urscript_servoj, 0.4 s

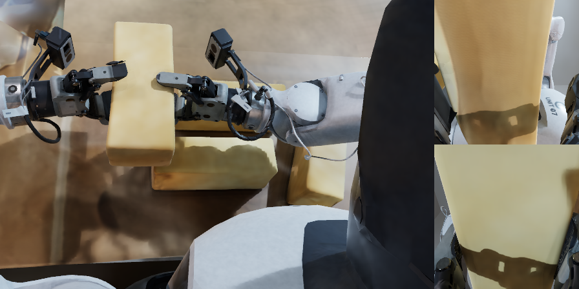R joints -160 70 136 -104 93 -38 3, 375 144 219, 18 98 -1, 0 -1 -100, 85. L joints -26 -20 55 -97 -93 -42 -59, 375 196 226, 17 -99 0, 0 0 100, 107. Camera 11 200 847, 39 -21 -90, -8 -98 20
servoj([-2.7988, 1.2141, 2.3813, -1.8077, 1.6178, -0.6692, 0.0516]) # right
rq_move(75) # right
servoj([-0.4475, -0.3430, 0.9595, -1.6907, -1.6310, -0.7280, -1.0261]) # left
rq_move(28) # left

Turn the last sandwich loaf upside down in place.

servoj([-2.7983, 1.2147, 2.3859, -1.8073, 1.6177, -0.6725, 0.0506]) # right
rq_move(161) # right
servoj([-0.4468, -0.3202, 0.9612, -1.6484, -1.6593, -0.7208, -1.0960]) # left
rq_move(26) # left
